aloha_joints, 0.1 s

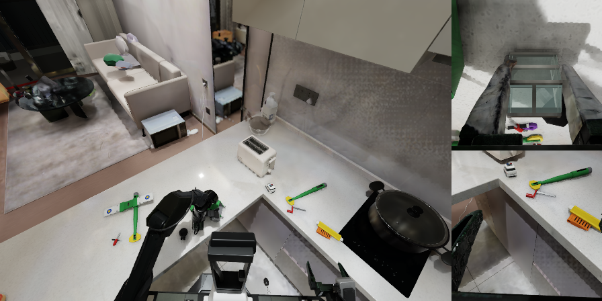R joints 0 1 0 0 1 1, 132 -329 216, 98 2 -18, 2 -100 -1, 101. L joints -31 132 -91 47 13 50, 336 167 28, -2 19 -98, -99 -15 -1, 44. Camera -50 2 966, 70 3 -72, 4 -100 0
[-0.540, 2.312, -1.583, 0.819, 0.233, 0.870, 0.44, 0.003, 0.012, 0.002, 0.004, 0.016, 0.009, 1.00]

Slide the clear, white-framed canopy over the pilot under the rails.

[-0.540, 2.314, -1.587, 0.822, 0.233, 0.868, 0.30, 0.003, 0.012, 0.002, 0.004, 0.016, 0.009, 1.00]
